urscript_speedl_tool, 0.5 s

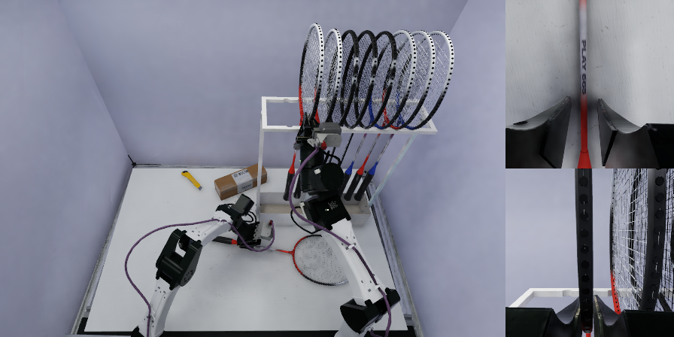R 151 508 576, 0 -51 86, 100 3 2, 7. L 27 1111 492, 63 76 -14, -19 -2 -98, 29. Camera 1129, 1 78 62, 100 -2 0

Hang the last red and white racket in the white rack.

speedl(in_tool([0.001, -0.001, 0.000, 0.01, 0.00, -0.01]), a=5) # right
rq_move(178) # right
speedl(in_tool([-0.001, -0.001, 0.000, 0.00, 0.00, -0.01]), a=5) # left
rq_move(206) # left
